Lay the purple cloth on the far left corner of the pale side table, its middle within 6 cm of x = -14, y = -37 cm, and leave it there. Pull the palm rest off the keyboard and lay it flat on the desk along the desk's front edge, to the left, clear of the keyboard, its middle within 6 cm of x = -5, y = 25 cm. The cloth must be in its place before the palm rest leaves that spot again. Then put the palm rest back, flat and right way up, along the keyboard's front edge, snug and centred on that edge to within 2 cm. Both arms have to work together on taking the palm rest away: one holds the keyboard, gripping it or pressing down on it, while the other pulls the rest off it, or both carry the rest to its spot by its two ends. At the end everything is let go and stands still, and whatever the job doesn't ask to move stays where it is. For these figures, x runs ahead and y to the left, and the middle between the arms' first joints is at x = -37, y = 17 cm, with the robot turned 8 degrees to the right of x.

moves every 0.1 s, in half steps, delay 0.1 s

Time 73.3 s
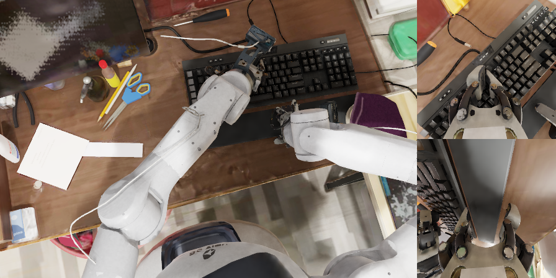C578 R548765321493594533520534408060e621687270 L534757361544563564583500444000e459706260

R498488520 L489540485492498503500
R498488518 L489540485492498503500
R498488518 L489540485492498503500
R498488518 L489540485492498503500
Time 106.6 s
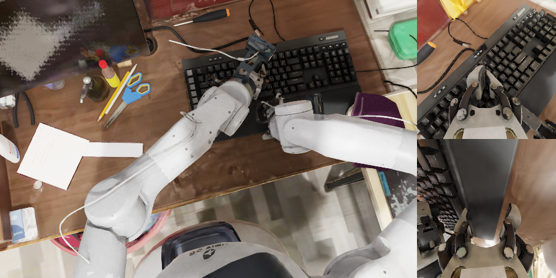C578 R540765325491594532524533409062e614685278 L535757358546557568583501444000e452707261

R494476546508502503500 L487554473487500507500
R496474548510504503500 L487554473487500507500
R498474546512504503500 L487554473487500505500
R498474542512504503500 L489554471487500505500
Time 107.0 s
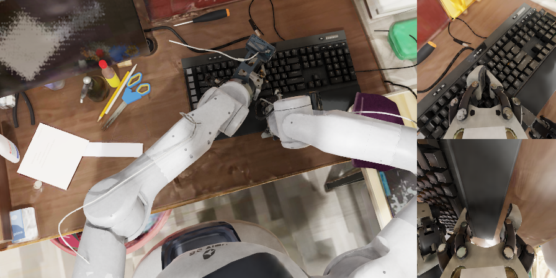C578 R539765326491595530525531408064e614685279 L535757357546557568583501444000e451707261

R498474542512504503500 L489554471487500505500
R498474540512504503500 L488554473487500507500
R502480522512504501500 L488556473487500507500
R504486502510504501500 L489556471487500507500
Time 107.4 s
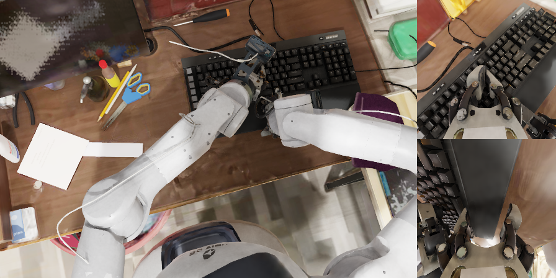C578 R539764327490594531524533409063e614685278 L535757357546557568583501444000e451707261

R504488502508502501500 L488554473487500507500
R502502482 L490548475487500507500
R502506478 L492542477487500507500
R502508478 L494538479487500507500
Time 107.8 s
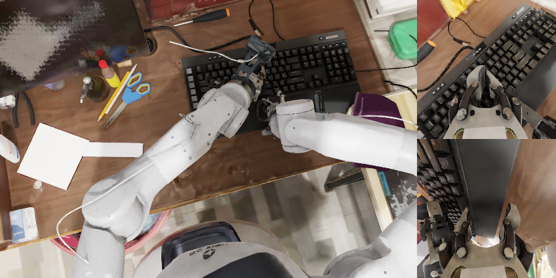C578 R539763326491593536522537410059e615685277 L535757356546557568583501444000e451707261

R502508482 L494534481487500505500
R501504490 L494534481489500505500
R501502494 L494530483489500505500
L495526486492500503500
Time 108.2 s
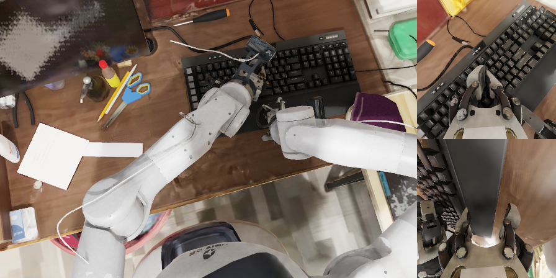C578 R540764323491593536523537410059e616685276 L535757356545559567583501444000e451706261

L497522488492500503500
L497518490492500503500e502492504
L497514492494500503500
L497514492
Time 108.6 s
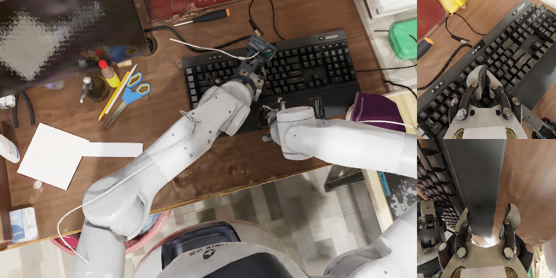C578 R540764323491593536523537410059e616685276 L535757356545561566583500444000e451705262

L499514494
L499514494
L497514494
L497514494
L497514494
L497514494
L497514494
L497514494
R513490507487502509514 L493492487
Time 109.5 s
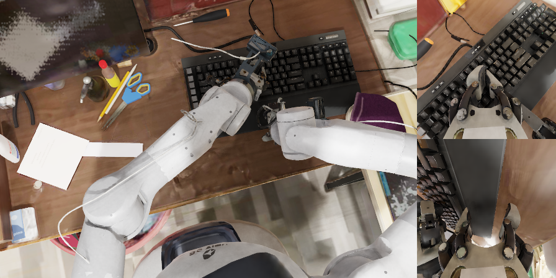C578 R540764323491593536523537410059e617685276 L535757356544561566583500444000e451705262

R525480512474504518508 L488470481
R528476525478504518509 L474452473
R520484522482502516505 L467444467
R515490515483500514500 L463450464
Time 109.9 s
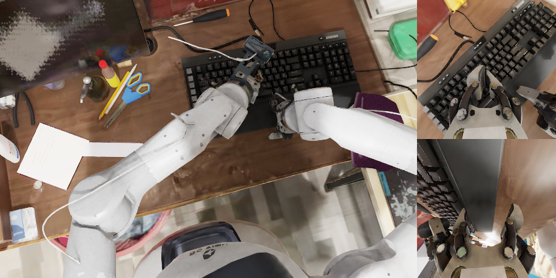C578 R544762324481596520519524405070e620685272 L530752351543563565583500444000e443703262

R512492517483500514507 L459454464500502498514
R512494517483500514507 L455456464500502498506
R515498515483500514500 L451458465
R511506513489500509500 L447466465502500498509e436506476
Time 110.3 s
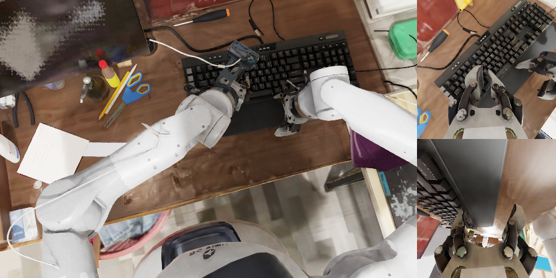C578 R546761326471595507519513403078e621685271 L521744344544563564583500444006e429702260

R509514511 L441472468502498498512e437510470
R503516506498500502500 L439478468500496498509
R500508504 L439480468502498498516
R500502502 L439482468502498498514
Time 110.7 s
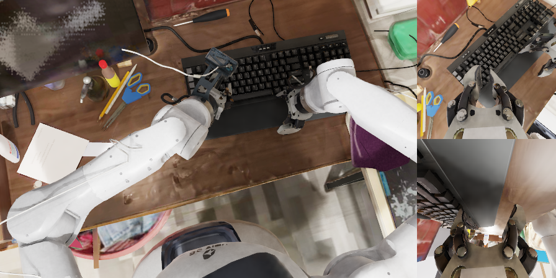C578 R548763328468595504518510402079e620686271 L509739338543563565584500445018e416702255

L435484470500498498509
L462488480
L462488480502498498515e469510471
L450486471502500498514e458510460
